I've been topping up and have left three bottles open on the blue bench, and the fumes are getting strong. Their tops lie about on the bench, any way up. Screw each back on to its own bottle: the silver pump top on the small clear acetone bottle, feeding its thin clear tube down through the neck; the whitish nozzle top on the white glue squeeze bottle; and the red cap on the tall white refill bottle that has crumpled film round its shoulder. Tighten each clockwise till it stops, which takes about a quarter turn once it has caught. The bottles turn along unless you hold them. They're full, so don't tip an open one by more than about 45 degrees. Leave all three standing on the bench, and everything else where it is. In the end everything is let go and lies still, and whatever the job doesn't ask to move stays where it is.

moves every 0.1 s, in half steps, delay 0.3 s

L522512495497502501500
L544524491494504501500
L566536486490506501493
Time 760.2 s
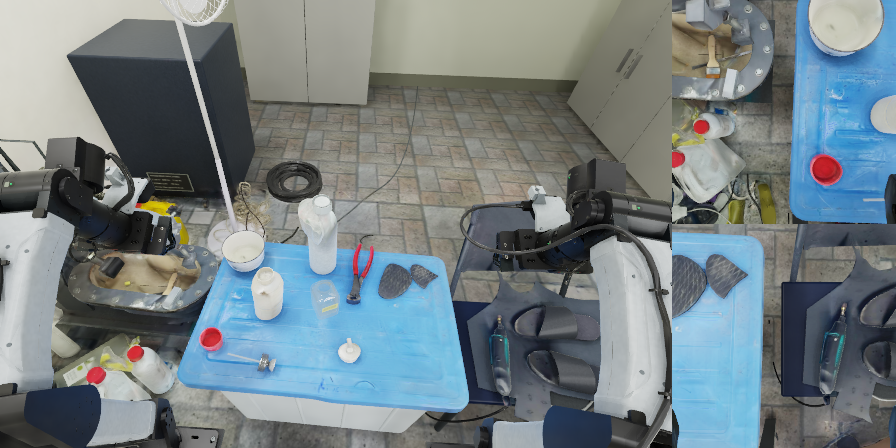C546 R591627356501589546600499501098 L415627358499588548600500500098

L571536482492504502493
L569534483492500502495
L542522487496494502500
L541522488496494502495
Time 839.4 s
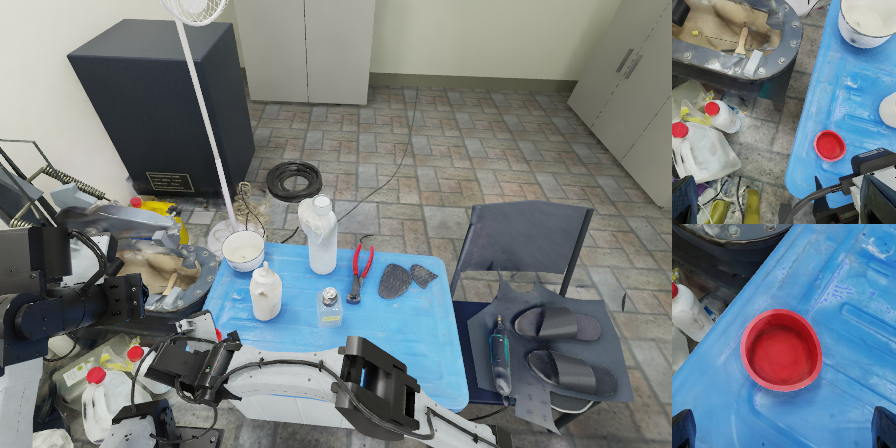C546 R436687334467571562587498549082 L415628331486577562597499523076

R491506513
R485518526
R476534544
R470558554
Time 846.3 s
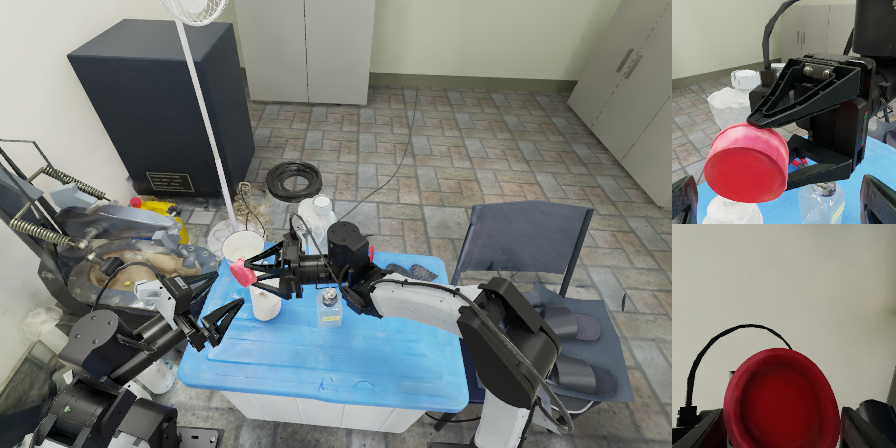C546 R462634349400502493502600498053 L459629338566500575575498434076

R499494502 L500504500
hold
hold
hold
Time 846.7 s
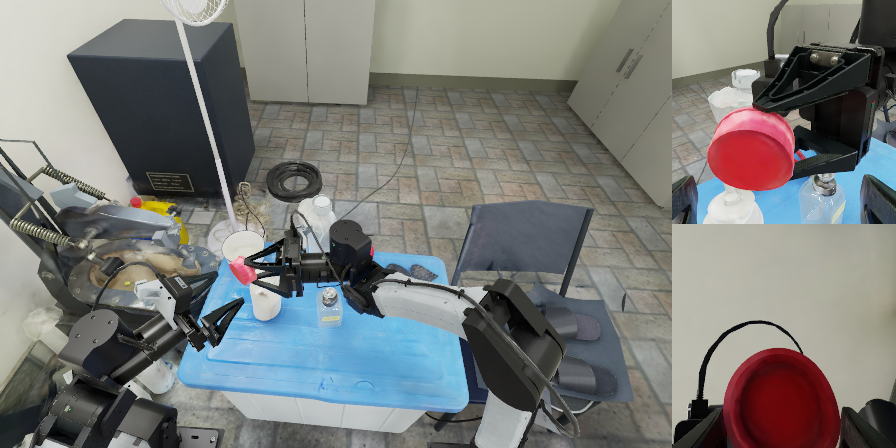C546 R463632349400501493501600499053 L459630338566500575575498434076

hold
hold
R499504502
R500504500
R500504500 L499504516
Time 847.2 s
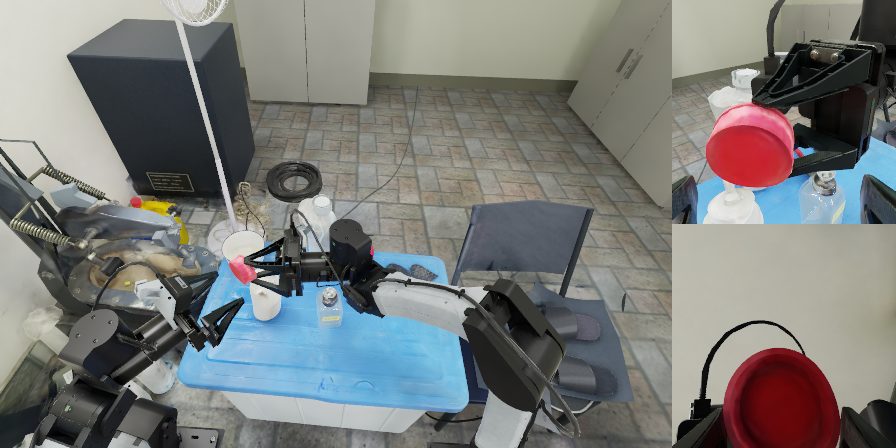C546 R463631349400500493500600499053 L459630338566500575575498434076

R500504500 L500506529
R500506500 L501504527
R500504500 L505494525503504499500
R500504500 L510482518508506498500
R500504500 L511478519508506498500
R500504500 L512480518508504498500
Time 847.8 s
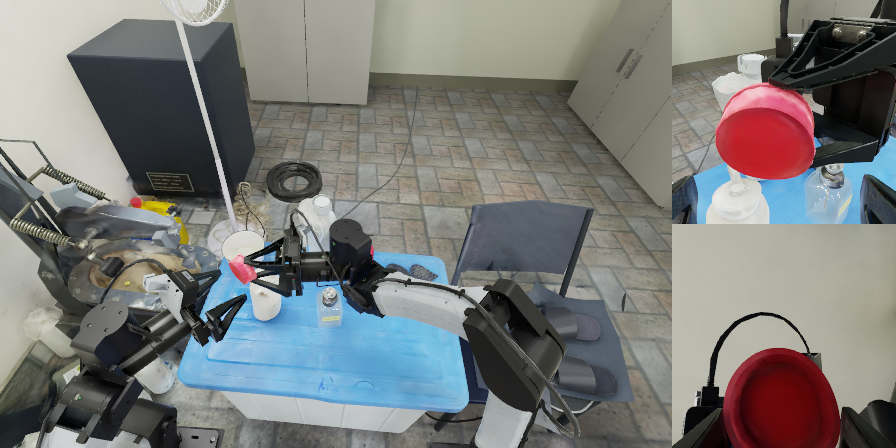C546 R463631349400500493500600499053 L459633342565504576576496435076

L511478512511504498500
L511476512511502498500
L511478512511502498500
L513482513508502498500
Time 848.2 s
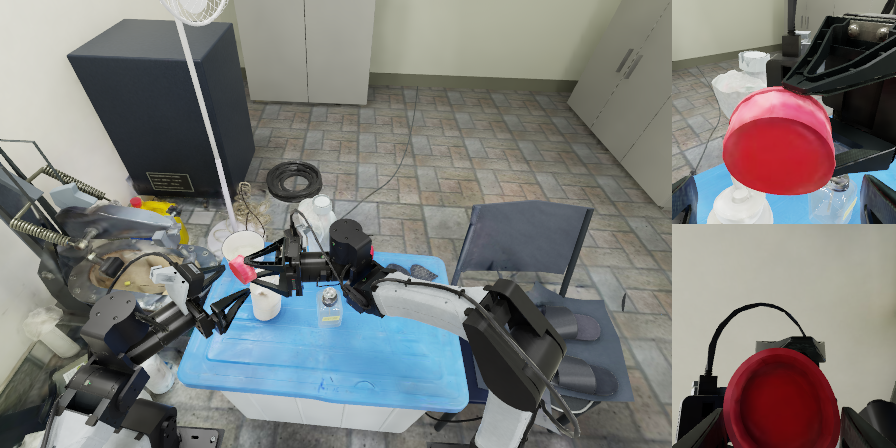C546 R463631349400500493500600499053 L460634346565506576576495435076

L507482512508500498500
L505482508508498498500
L501480503508498498500
L502482501508498498500
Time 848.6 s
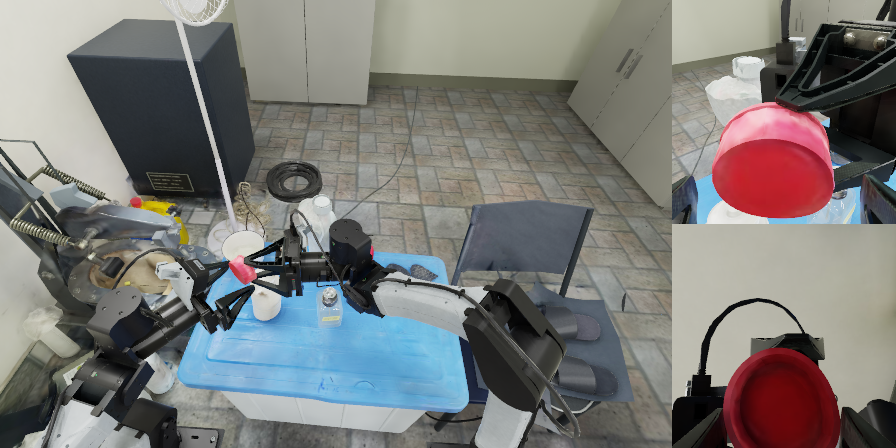C546 R463631349400500493500600499053 L462633347567505574574496433076

L499482502507498497500
L499482502507500497500
L499486502507500497500
L500488500
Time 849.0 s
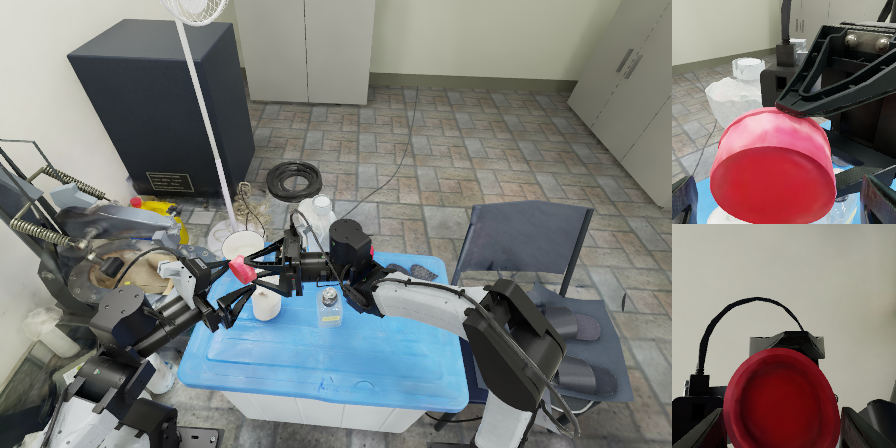C546 R463631349400500493500600499053 L462633348567504574574496433076

L500494500
hold
hold
hold
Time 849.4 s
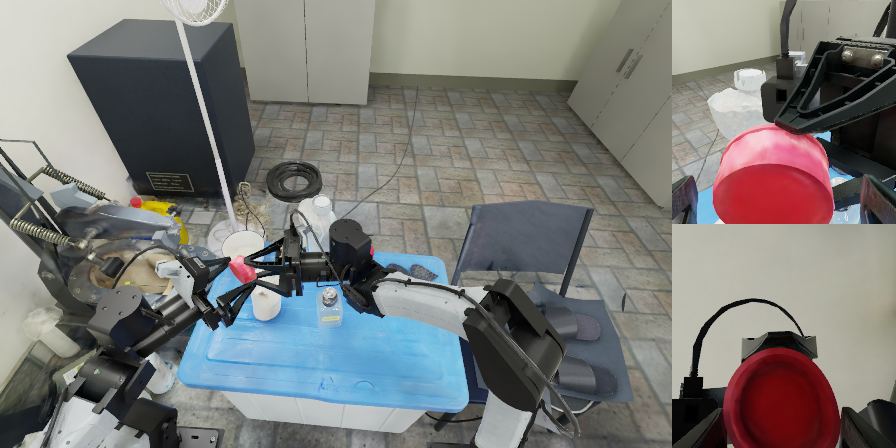C546 R463631349400500493500600499053 L462631348567501575575498433076

hold
L500504500497500501460
L500504500497500501460
L501504498497500501460
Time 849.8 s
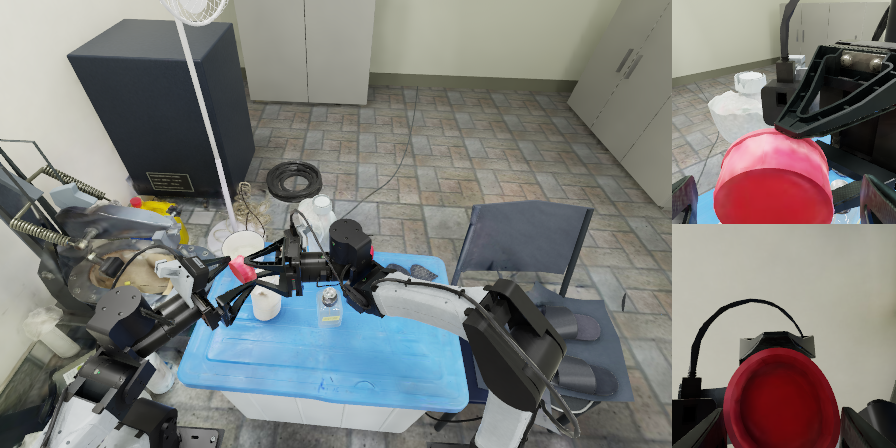C546 R463631349400500493500600499053 L462631348567500575575498433076

L501502498497500501460
L501504498497500501460
L501504498497500501460
hold
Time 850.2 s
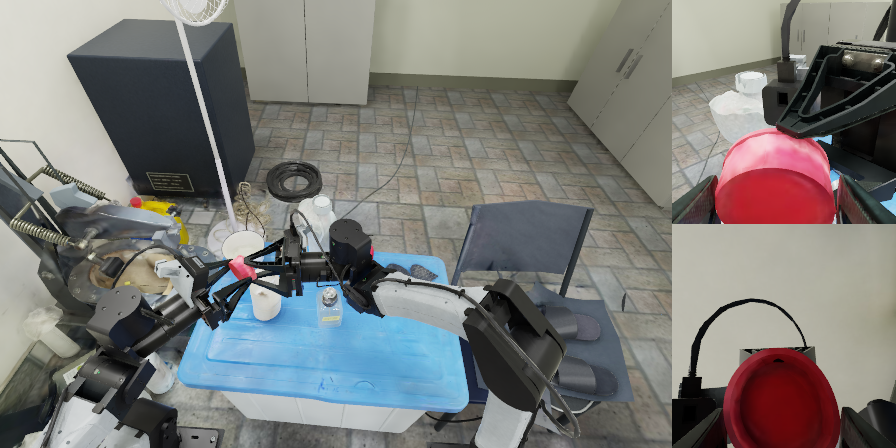C546 R463631349400500493500600499053 L462631348566500575575498434055

hold
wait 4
R502500501502500501526
R504498501502500501526
R528498501502500501523 L500498500
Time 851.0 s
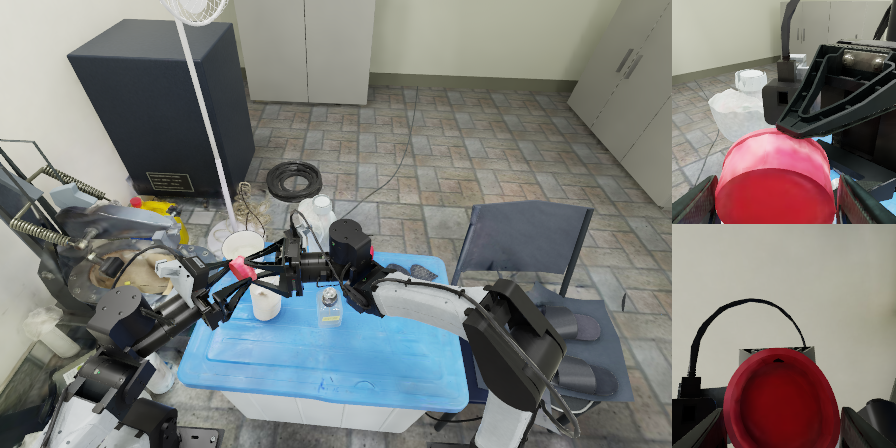C546 R463632349400501493501600498053 L462631348566501575575497434055

R549500501 L500488500
R576500509504500501500 L504484505504498498490
R589488510511500502500 L507482512502496497490
R585482505514498504500 L509482515501494496490
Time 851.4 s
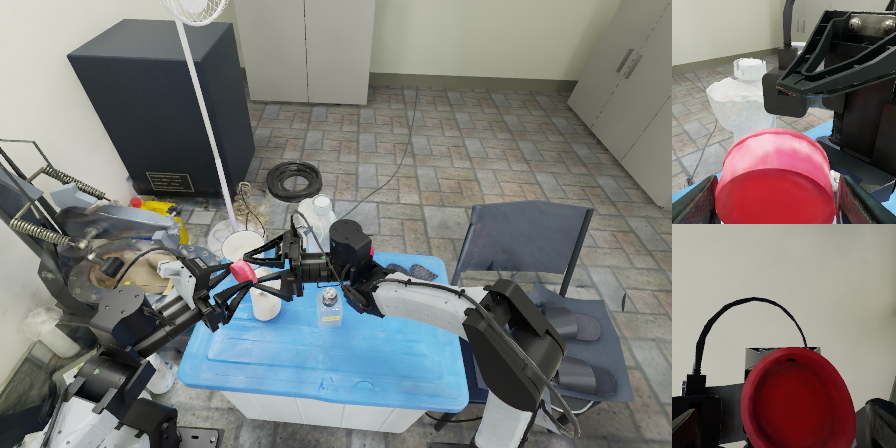C546 R464633349400502494502600498077 L462633348566504575575496434055

R578492512522496503500 L515484529491488492490
R572508521529496500500 L520482539483482489490
R559514524528498497500 L517478540484482487490
R554524530535500494507 L513480546481474485490
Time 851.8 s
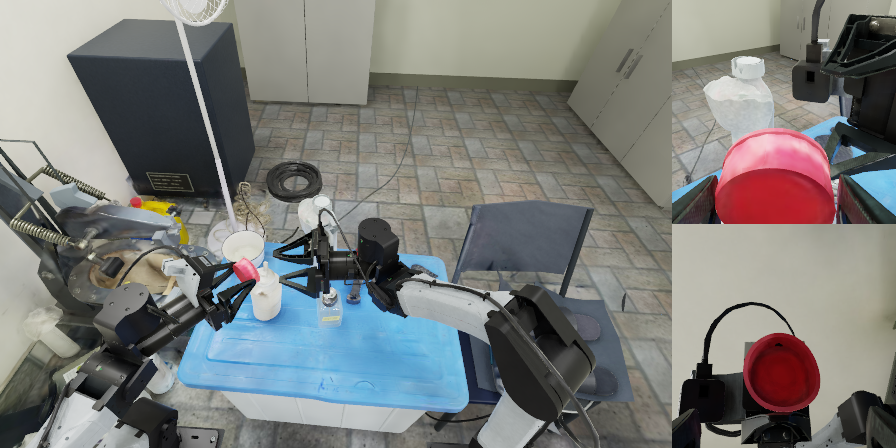C546 R477634353400502497502600498077 L464633349566506575575494434055

R548530536540500493507 L512482551477472485490
R542534534537500491500 L513482546478474486490
R543544544540502490500 L511486545474472485490
R539554549541502488500 L510492543470468483490
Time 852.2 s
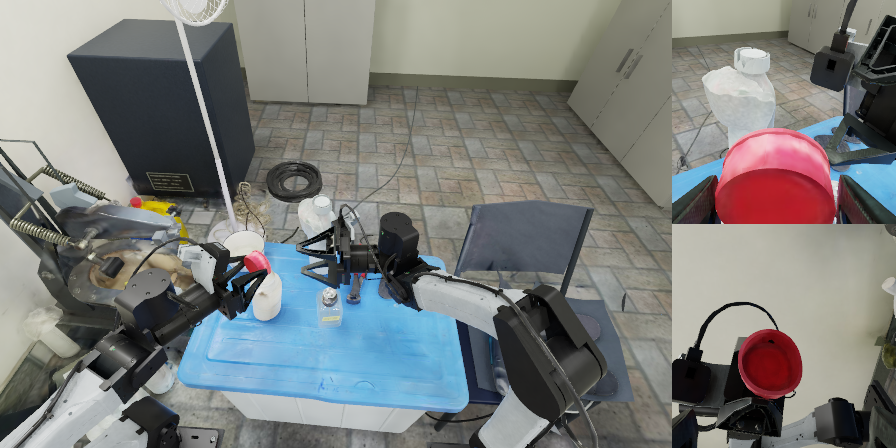C546 R486635359400503499503600510080 L468633353562512577578486439055

R533550545534500488500 L509492534474472485490
R534550551538502489507 L507492533470470483490
R534544553545502489507 L503496533466468483490
R527536544539502492500 L503498525471474486490
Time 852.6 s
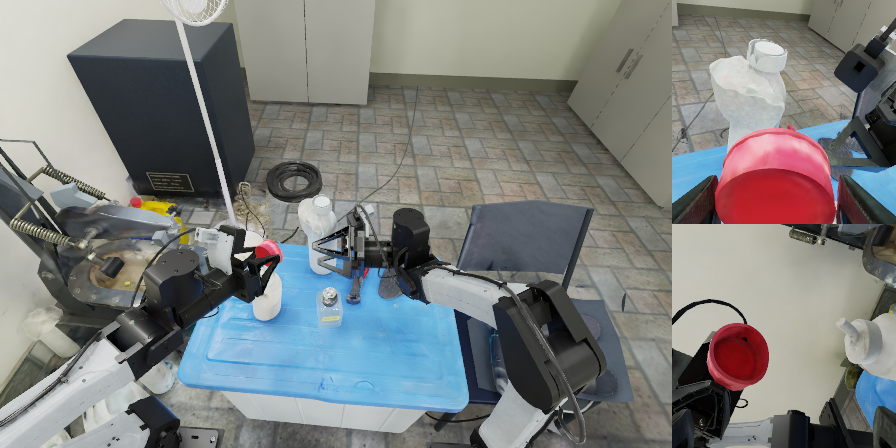C546 R494641367400507504508595531084 L473632361554522581584473452055

R527542546540504490500 L504502524468474487490
R529546547545504489500 L503506521462470485490
R531552556553506489507 L507506522456468483490
R533556562556508487507 L505506518454466482490
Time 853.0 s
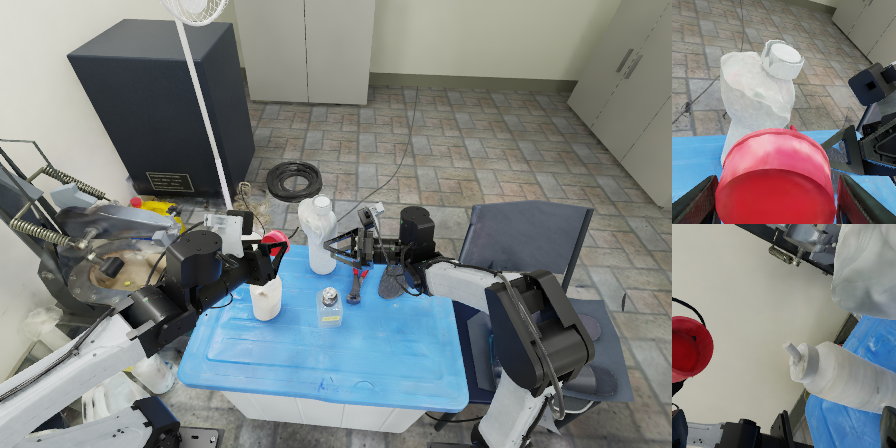C546 R500647375401510510513587547090 L475630365545531584586462467055

R527554558561508487505 L500512512452464483490
R521548556565510488500 L497518508450464485490
R516544553565510488500 L497520505450464485490
R514546552565512488500 L496524502448464485490
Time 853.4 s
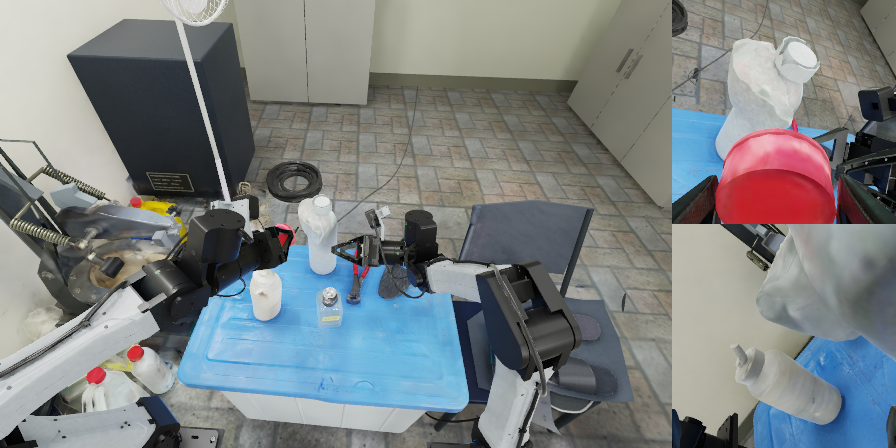C546 R504656382402513515520575564096 L477628369537543582586451487055

R512550548565512488500 L497524501448464485490
R509552544565514488500 L498522499448464485490
R508554539563514488500 L497524498447464487490
R507552533558514488500 L498526496448468488490
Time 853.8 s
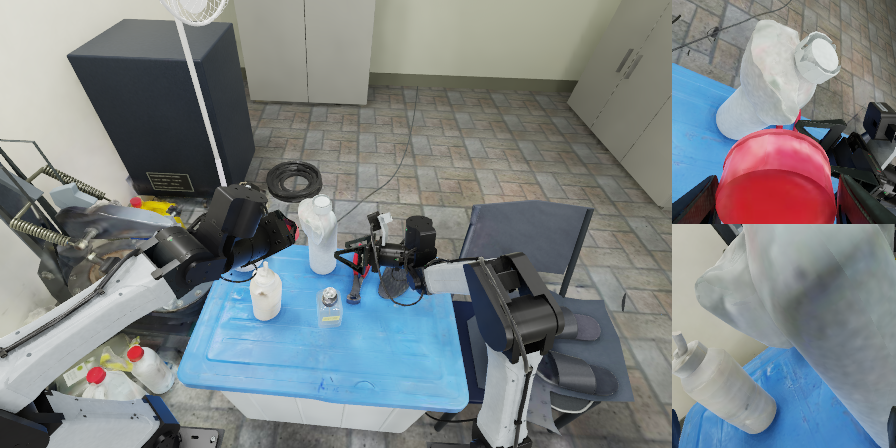C546 R506663389404513523526552581097 L478627371529558576581443513055

R506538523544512491500 L497528491459476490490
R504530519536510492500 L495530492456476491490
R502528516532508492500 L499528494453474488490
R502526511523506494500 L501520498463478490490
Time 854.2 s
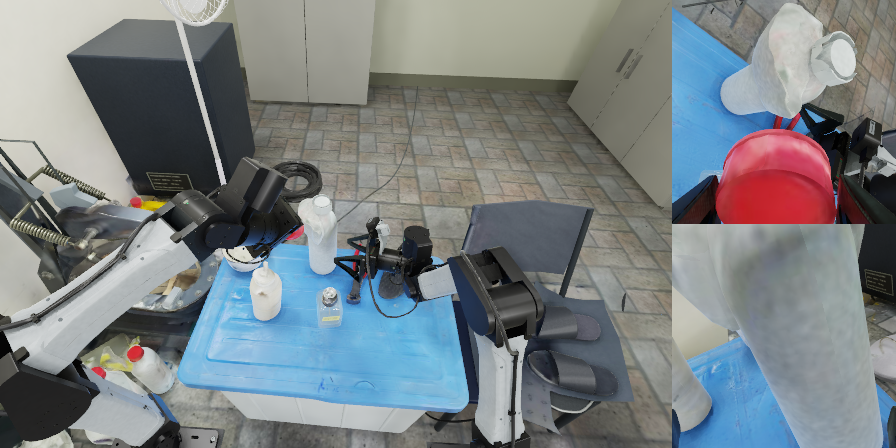C546 R507670394406510532533527591097 L480627372524571566573442536055

R502524508513504494500 L502526497461478491490
R502518504507504497500 L500528493458478492490
R501518503 L502520501462480492490
R501520503 L501526498462480492490
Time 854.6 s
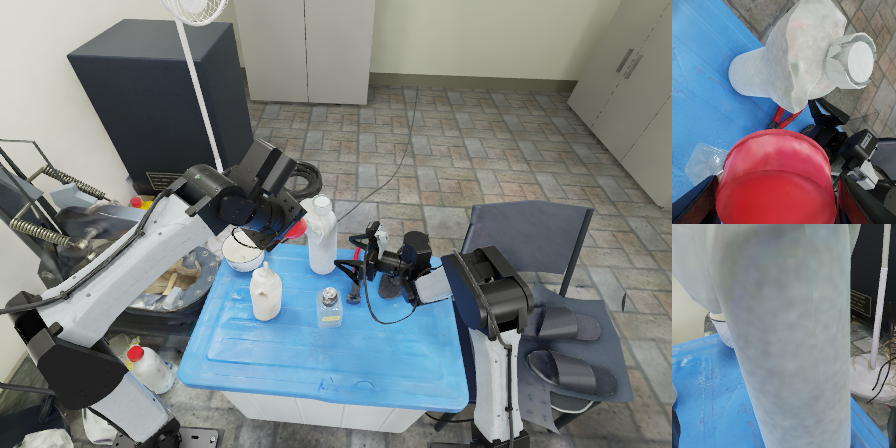C546 R508673396407507536536512592097 L481627373522580557564445553055

R502524501 L501528496459480493490
R502522501 L501524496464482493490
R501514498 L499524494469486496490
R501506498 L496528488472488499490
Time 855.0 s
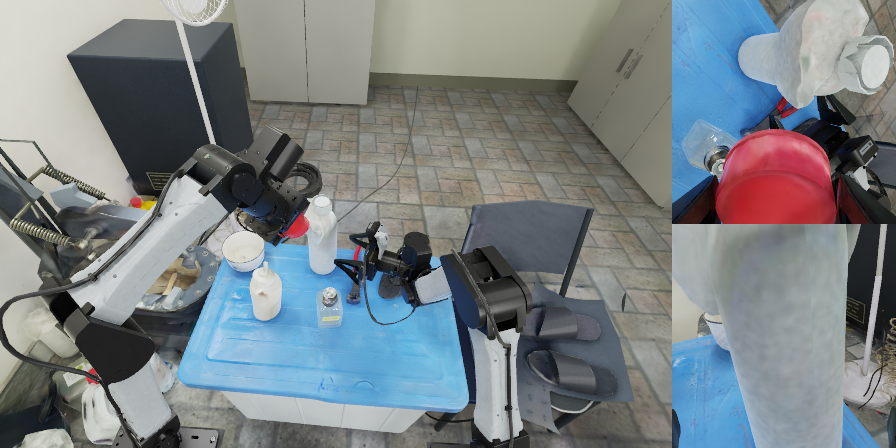C546 R508673397407506537537508592097 L483627375522585547556450566055

L495526490478492500490
L495524492483494501490
L494524494486496503490
L497522498489496502490
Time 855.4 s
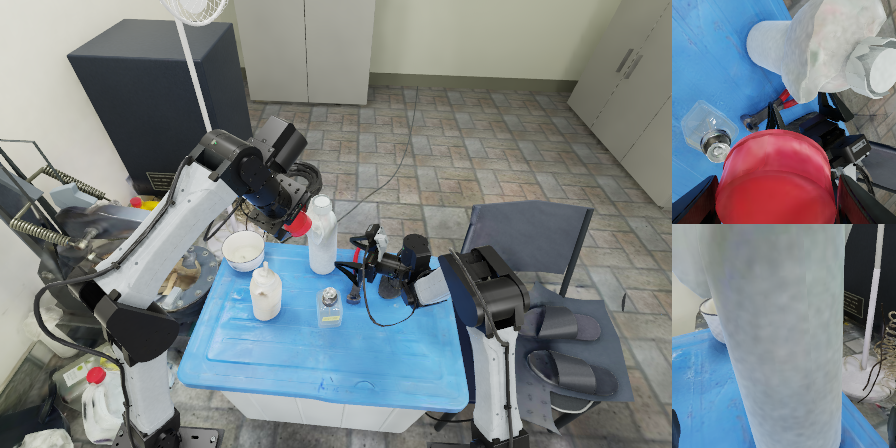C546 R508675397408508537538509592097 L483627375522589540550455574055

L496520499489496502490
L497520501489498502490
L497518501492498502490
L498512499
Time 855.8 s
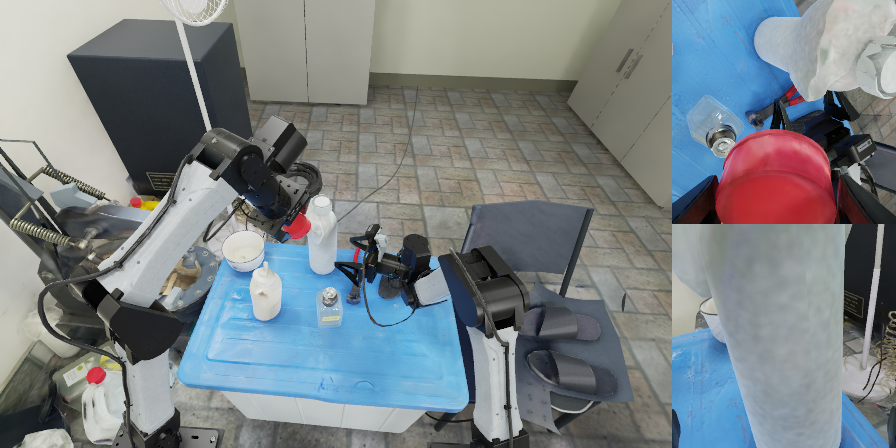C546 R508675397408508537538509592097 L483628374522590537549457576055

L498504496
L498504496
L498504499
hold
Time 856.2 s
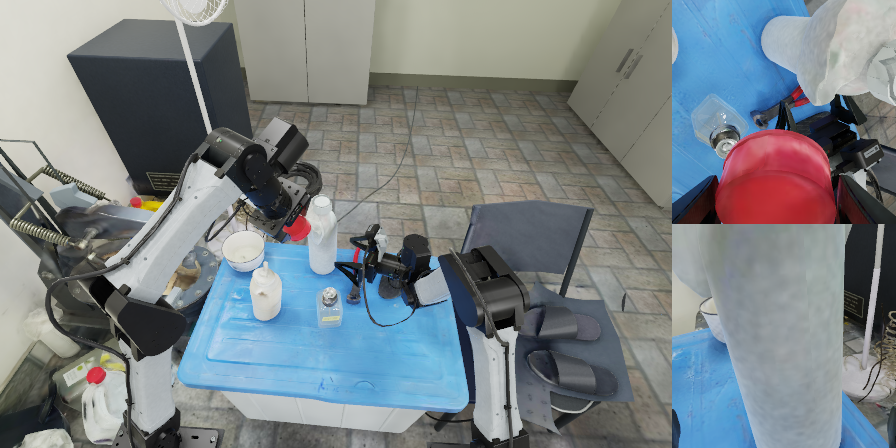C546 R508675397408508537538509592097 L483630375521591535548460578055

hold
hold
hold
hold
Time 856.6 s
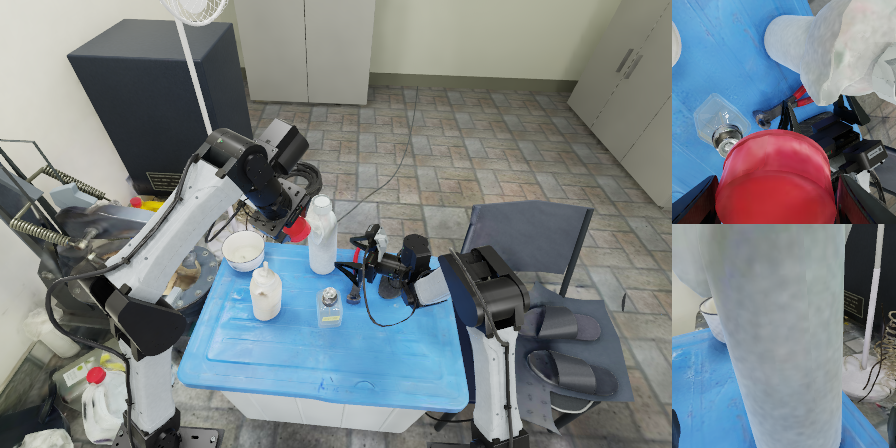C546 R508675397408508537538509592097 L483630375521592534548461578055

hold
R488504507507500504500
R478506512513500509500
R457508522520500513500
R437498531524500518500
R427478536522502517500
R427468536519502515500
R438464533512504510500
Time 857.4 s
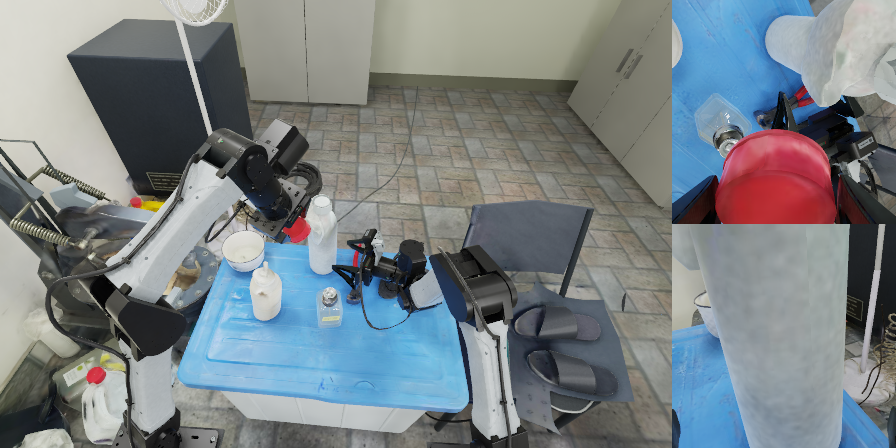C546 R505680398407504537538507592097 L483630375521592534548461578055

R449472531507504507500
R465484525502504504500
R475496520
R484504514494502501500
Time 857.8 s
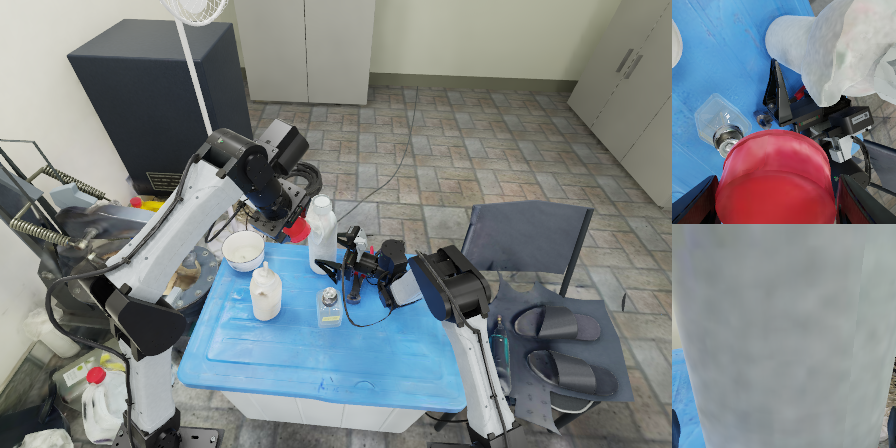C546 R494677402407496537537500593097 L483630375521592534548461578055

R489506510494502501500
R488506507
R490502505
R490500505
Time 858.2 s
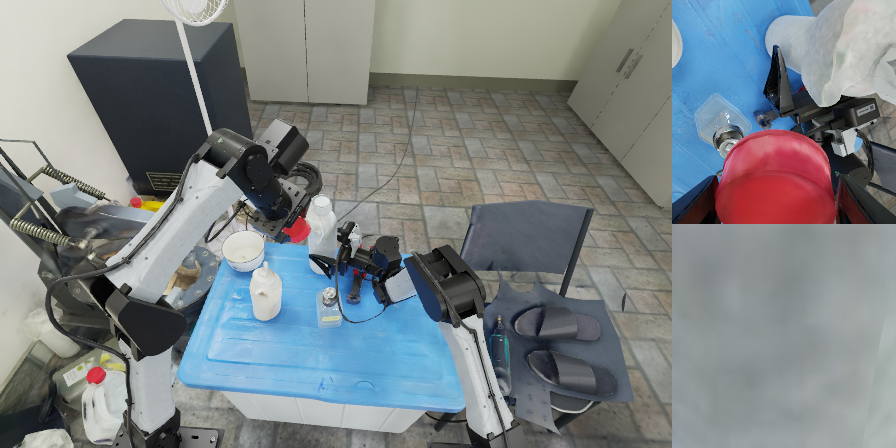C546 R491676404408494538538498593097 L483630375521592534548461578055

R490500505
R492500505497500501460
R495502504497500501460
R499504502497500501460
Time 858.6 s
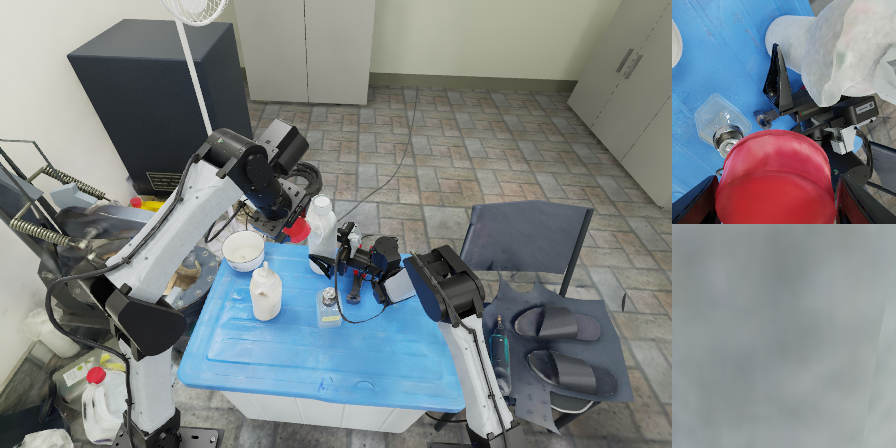C546 R491676405408494538538499592097 L483630375521592534548461578055

R499502502497500501460
R499504502498500499460
R499502502498500499460
hold
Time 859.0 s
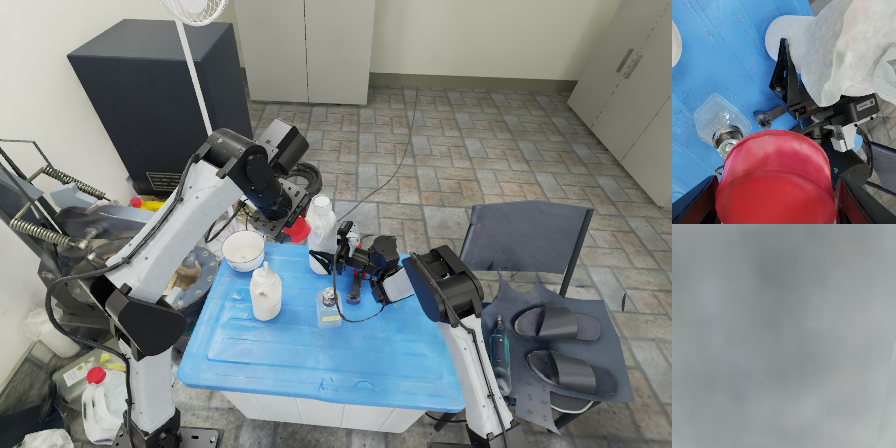C546 R490676405408494538538499592073 L483630375521592534548461578055

hold
R498502499
R499502497501500498490
R497500493506500494490
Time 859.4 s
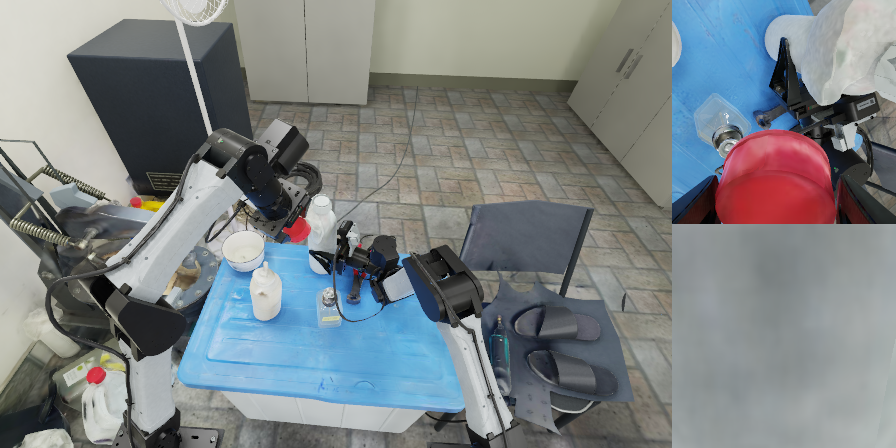C546 R490676405408494538538499592073 L483630375521592534548460578055

R493500488513500492490
R489498483519500486490
R486496477525500483490
R484496473531502477490
R485496469534502477490
R483498467535500475490
R485500469535500475490
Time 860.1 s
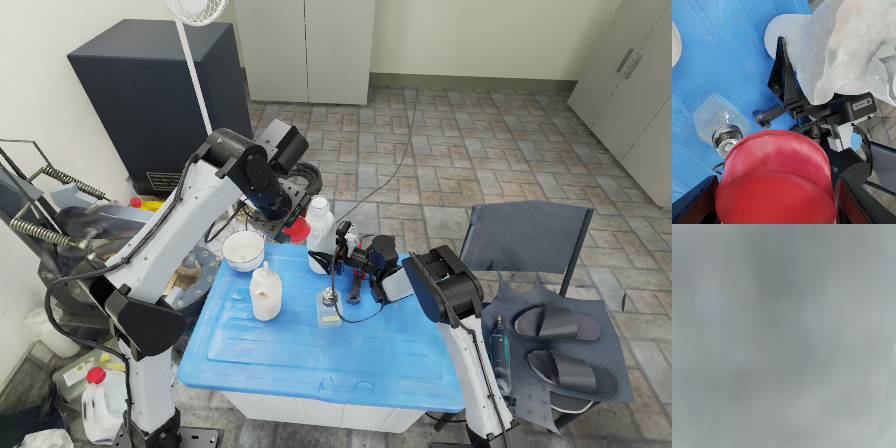C546 R489676404408495538538495592073 L483630375521592534548460578055

R489500474529498481490
R490502475526500481490
R490502475526500481490
R492504476524500482490
